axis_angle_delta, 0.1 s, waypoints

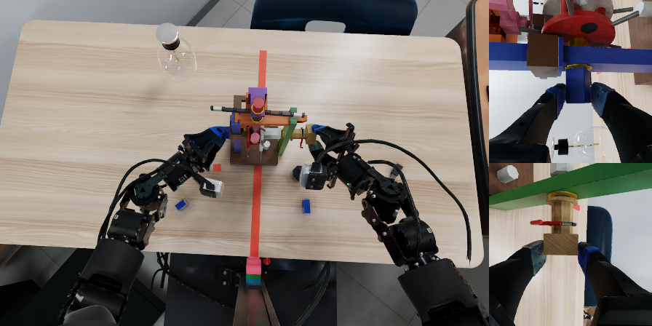R 352 -116 127, 71 53 -46, 53 1 85, 31. L 344 77 127, 72 -69 -11, -12 3 -99, 25. Camera 143 19 762, 22 1 -98, 6 -100 0

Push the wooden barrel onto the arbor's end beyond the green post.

right position: -0.3 0.8 0.1; rotation: 0.58 -0.25 0.78 1.7; gripper: 0.0
left position: -0.2 -0.4 0.0; rotation: -0.55 0.51 -0.66 0.4; gripper: 0.0
